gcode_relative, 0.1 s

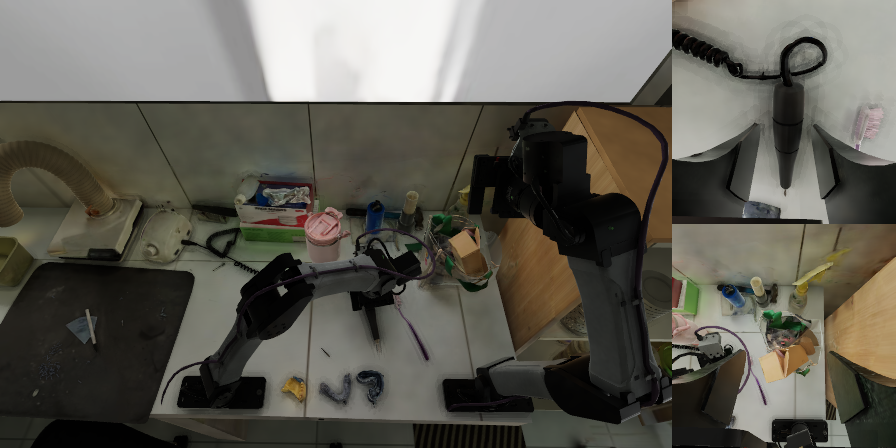R 276 -254 424, 83 -1 -55, 0 -100 1, 87. L 225 -40 24, 34 10 -94, 20 -98 -3, 53. Camera -159 34 956, 57 1 -82, 1 -100 -1

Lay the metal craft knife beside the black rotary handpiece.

T2 G91 G1 X0.0 Y1.6 Z15.0 A1.0 B-0.7 C-0.6 S54.2
